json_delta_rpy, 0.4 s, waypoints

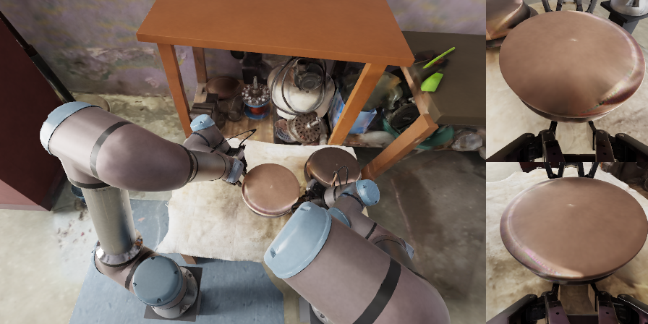R 319 -160 40, 23 49 -84, 91 -42 0, 44. L 416 53 40, -23 -50 -84, -90 43 0, 43. Camera -119 42 951, 57 1 -82, 5 -100 2

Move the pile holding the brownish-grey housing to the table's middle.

{"right": {"position": {"x": -2.4, "y": -2.4, "z": -11.9}, "rotation": {"roll": 0.1, "pitch": -0.1, "yaw": -0.5}}, "left": {"position": {"x": -2.1, "y": -7.1, "z": -11.5}, "rotation": {"roll": -0.4, "pitch": 0.2, "yaw": -0.5}}}
